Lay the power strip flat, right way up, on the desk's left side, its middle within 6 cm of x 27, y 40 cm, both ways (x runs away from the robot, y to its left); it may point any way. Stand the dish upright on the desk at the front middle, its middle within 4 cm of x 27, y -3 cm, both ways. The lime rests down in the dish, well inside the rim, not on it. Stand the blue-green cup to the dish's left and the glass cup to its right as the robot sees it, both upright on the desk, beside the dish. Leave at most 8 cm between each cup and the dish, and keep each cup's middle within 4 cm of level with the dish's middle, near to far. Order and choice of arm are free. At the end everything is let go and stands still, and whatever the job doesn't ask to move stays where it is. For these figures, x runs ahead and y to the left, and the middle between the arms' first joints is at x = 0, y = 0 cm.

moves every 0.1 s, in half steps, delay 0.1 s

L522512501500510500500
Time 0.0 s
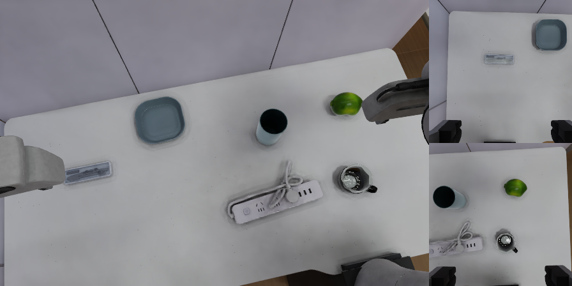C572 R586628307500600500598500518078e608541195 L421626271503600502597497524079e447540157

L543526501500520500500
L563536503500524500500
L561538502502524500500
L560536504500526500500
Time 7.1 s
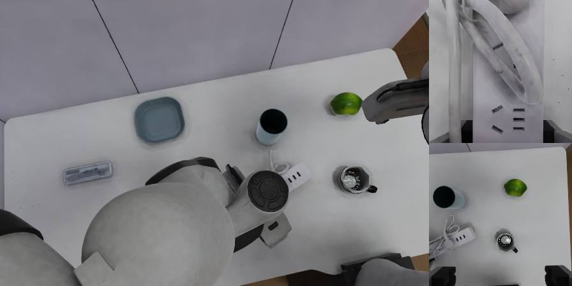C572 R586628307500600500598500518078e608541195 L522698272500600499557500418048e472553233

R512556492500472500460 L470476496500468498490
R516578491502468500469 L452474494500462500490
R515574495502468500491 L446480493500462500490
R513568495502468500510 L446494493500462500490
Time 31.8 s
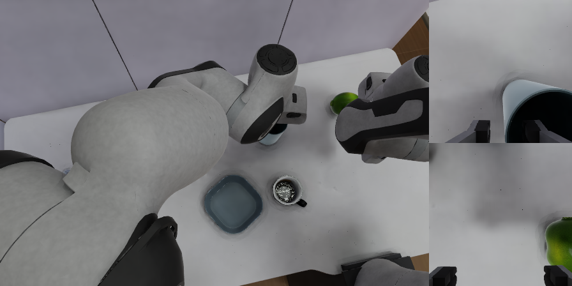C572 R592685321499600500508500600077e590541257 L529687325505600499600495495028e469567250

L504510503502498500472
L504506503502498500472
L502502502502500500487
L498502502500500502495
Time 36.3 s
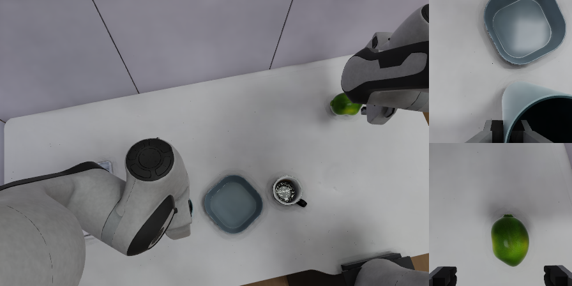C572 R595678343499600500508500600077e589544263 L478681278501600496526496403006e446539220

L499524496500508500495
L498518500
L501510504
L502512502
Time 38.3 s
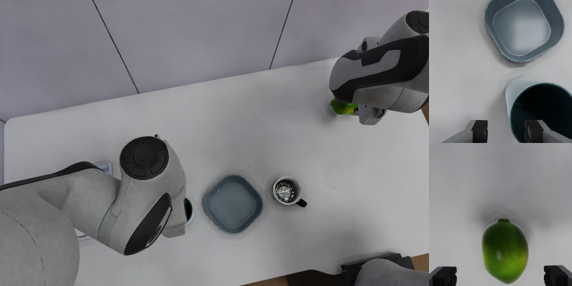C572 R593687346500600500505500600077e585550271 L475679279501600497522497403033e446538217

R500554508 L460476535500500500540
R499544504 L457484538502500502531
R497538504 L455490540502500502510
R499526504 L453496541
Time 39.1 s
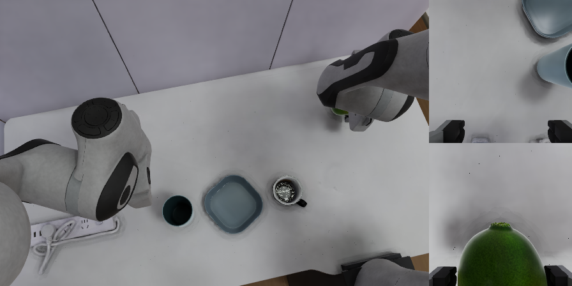C572 R593700347499600500504500600063e583558281 L460674293501600499522499402074e441538217

R500502502500500500460 L491500506
R500502502500500500460 L493500505
R500504502500500500460
R500504502500500500460
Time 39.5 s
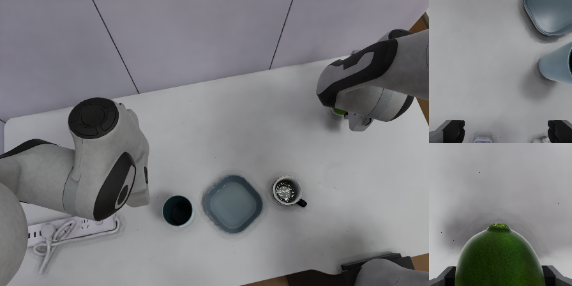C572 R593700347499600500504500600060e583558281 L458674294501600500522500402074e441538217

R500490500
R500474500
R500476500
R493480493500498500490
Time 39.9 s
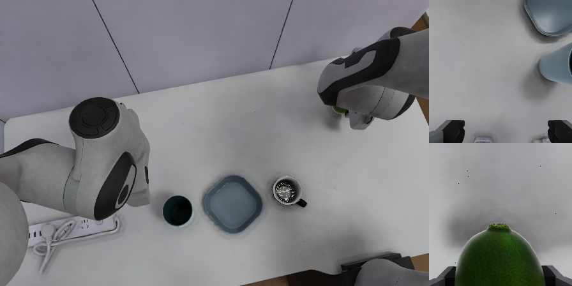C572 R593697347499600500504500600060e583557279 L458674294501600500522500402074e441538217

R491488492500496498490
R489484492
R491482492500498500490
R493486493498496500490
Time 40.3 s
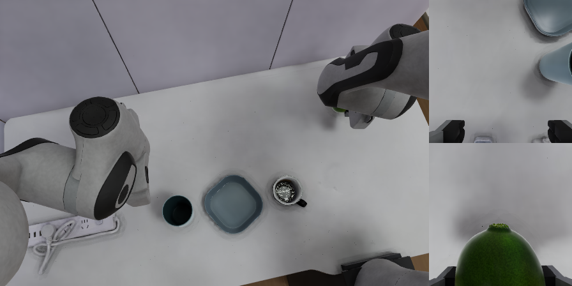C572 R591695346499600501502499600060e583555277 L458674294500600500522500402074e441538218

R493486493
R491486494500496500490
R493488493
R499494494
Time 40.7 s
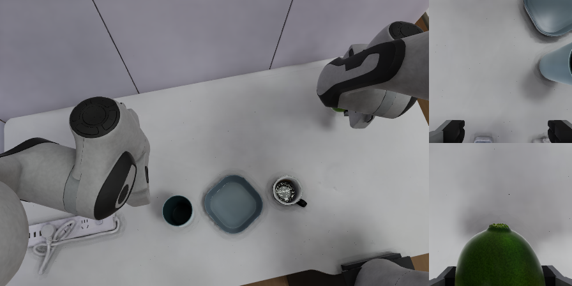C572 R589693346499600501499499600060e583553275 L458674294500600500522500402074e441538218

hold
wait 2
R482498490500496500490
R463498480500492500490
R441496469500488500490
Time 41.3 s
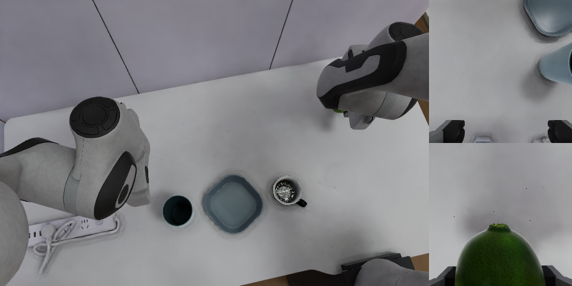C572 R586692344499600500496500600060e582552273 L458674294500600500522500402074e441538218

R437496467500488500490
R439496467500488500490
R439496467500488500490
R440498465500488500490
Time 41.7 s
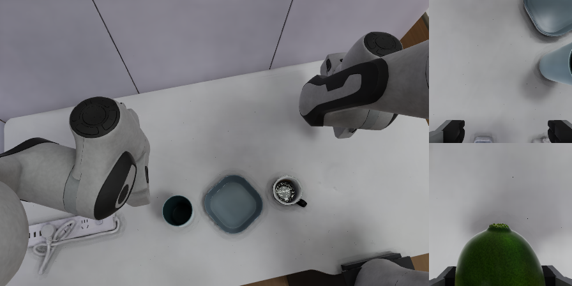C572 R575692338499600500487500599060e579551270 L458674294500600500522500402074e441538218

R438496465500486500490
R442496465500486500490
R442496464500488500490
R443496462500488500490
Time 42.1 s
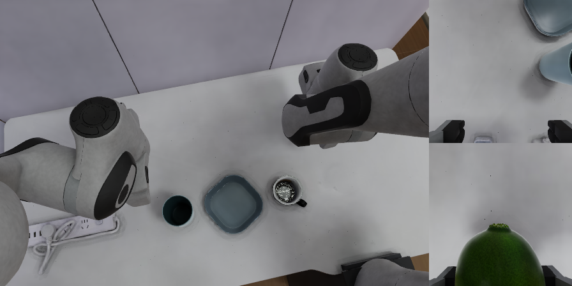C572 R561691330499600500476500597060e576549265 L458674294500600500522500402074e441538218

R441496459500488500490
R443496460500488500490
R445496460502486500490
R445496458502486500490
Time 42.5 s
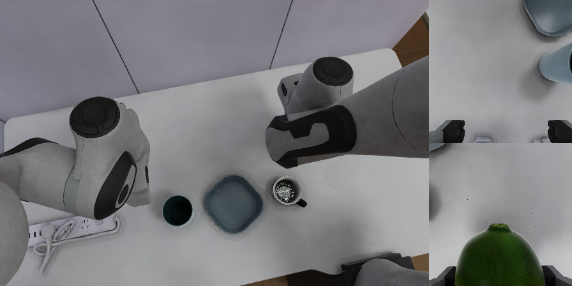C572 R549690322499600500466500594060e573548261 L458674294500600500522500402074e441538218

R446496456500488500490
R449496453500488500490
R450496453500488500490
R451498449500488500490
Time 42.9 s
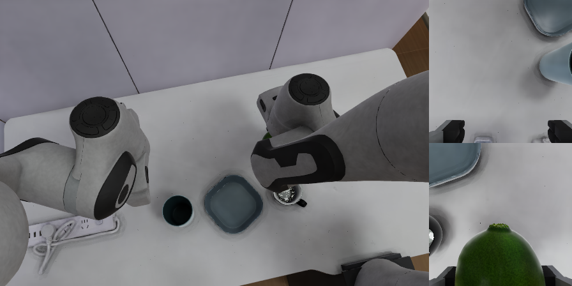C572 R539690313499600500458499591060e570547257 L458674294500600500522500402074e441538218

R451496449500486500490
R456496446500486500490
R460496445500488500490
R463496441500488500490
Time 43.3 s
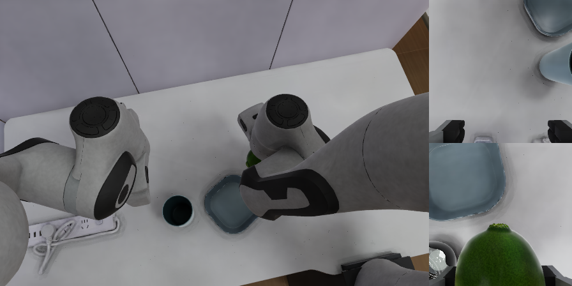C572 R528689301499600500448500586060e568546251 L458674294500600500522500402074e441538218

R463496441500488500490
R464496439500488500490
R465498442500486500490
R463504441500486500490
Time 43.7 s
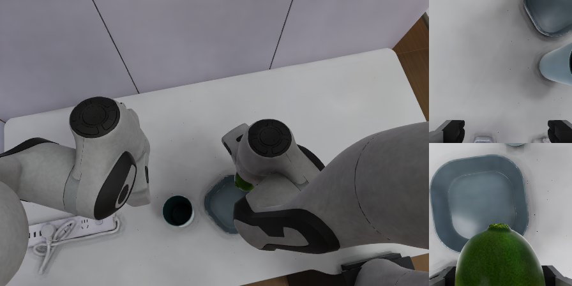C572 R520689289499600500440500580060e567545247 L458674294500600500522500402074e441538218

R465506444500488500490
R479506465500494500490e496502499
R486516477500494500490e488508508
R489524483502494500490
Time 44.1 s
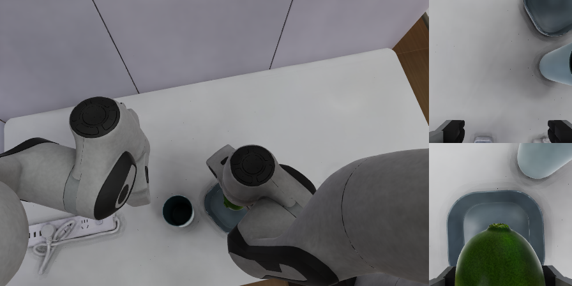C572 R515690280499600499434500576060e564546245 L458674294500600500522500402074e441538218

R483528476500494500490
R486516481
R496514499
R501516506
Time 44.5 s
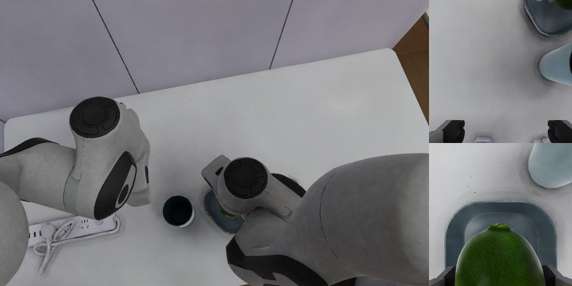C572 R513694277499600500433500574060e561548246 L458674294500600500522500402074e441538218

R498522502
R494518499
R498514502
R500514502
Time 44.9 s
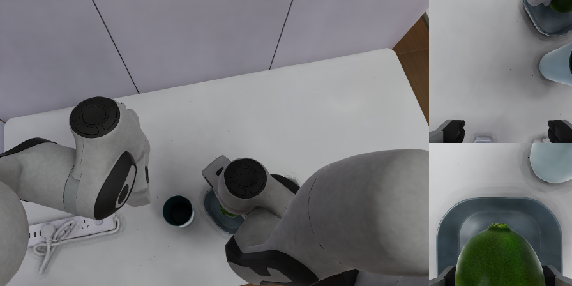C572 R513697277499600500432500574060e559550247 L458674294500600500522500402074e441538218

R500512500
R498512500
R496510499
R498508502500500500517
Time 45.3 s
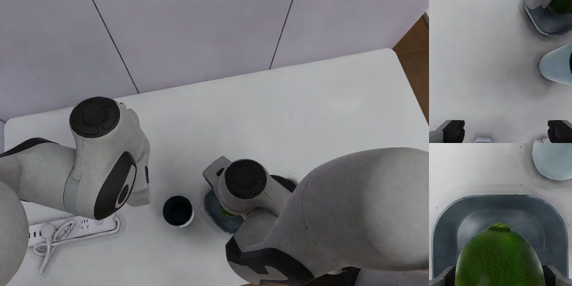C572 R513699277499600500432500574060e557551248 L458674294500600500522500402074e441538218

R498504502500500500517
R498500502500500500517
hold
hold
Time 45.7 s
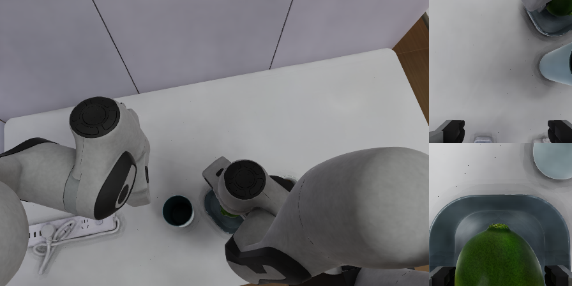C572 R513699277499600500432500574076e557551249 L458674294500600500522500402074e441538218

hold
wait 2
R500482500
R500462500
R504432499
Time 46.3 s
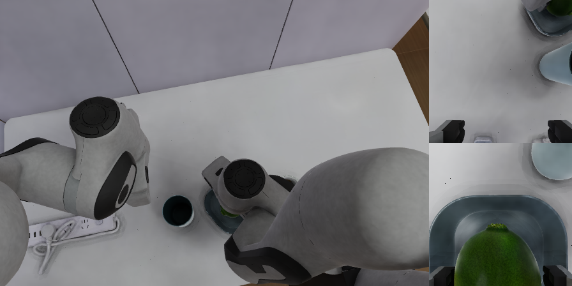C572 R513697277499600500432500574075e560549247 L458674294500600500522500402074e441538218

R511416498
R526414503
R538416506
R549424508
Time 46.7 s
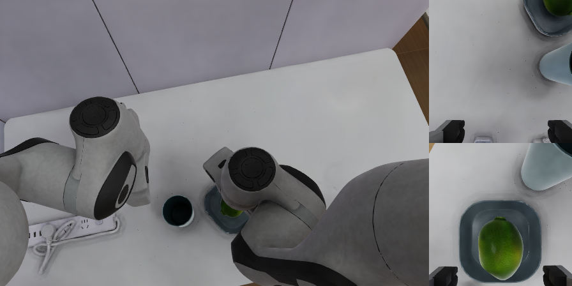C572 R516680278499600499432500574075e576540240 L458674294500600500522500402074e441538218

R551426509
R534458505
R514488503
R498510498
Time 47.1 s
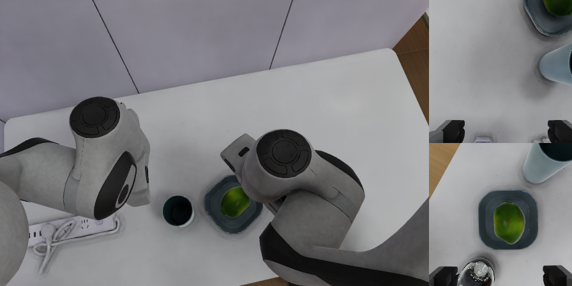C572 R523670279499600499432500574075e590536235 L458674294500600500522500402074e441538218

R496506499
hold
hold
hold
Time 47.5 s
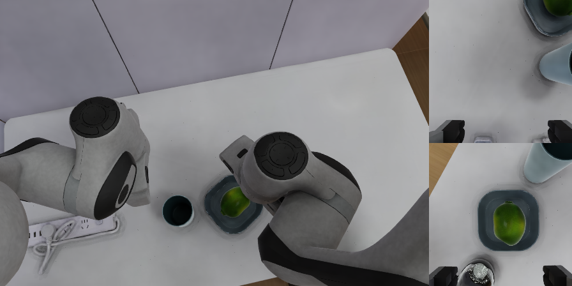C572 R523671279499600500432500574075e589536236 L458674294500600500522500402074e441538218

hold
hold
hold
hold
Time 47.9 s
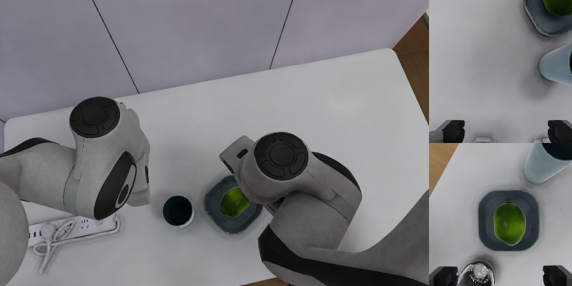C572 R523671279499600500432500574075e589536236 L458674294500600500522500402074e441538218

hold
hold
hold
hold
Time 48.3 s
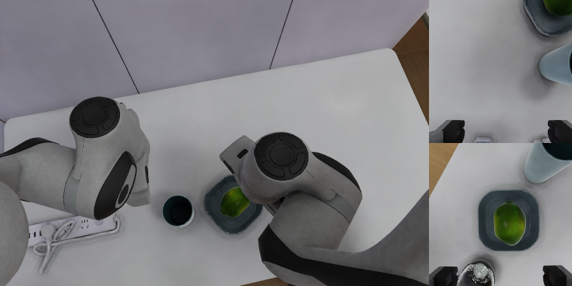C572 R523671279499600500432500574075e589536236 L458674294500600500522500402074e441538218

hold
hold
hold
hold
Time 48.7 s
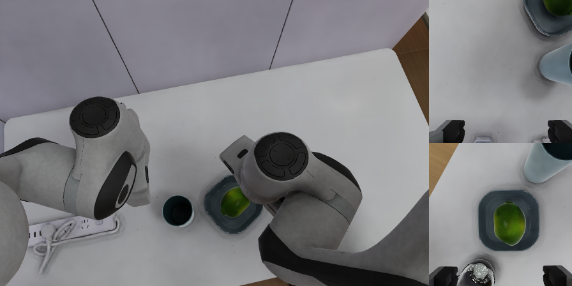C572 R523671279499600500432500574075e589536236 L458674294500600500522500402074e441538218

done
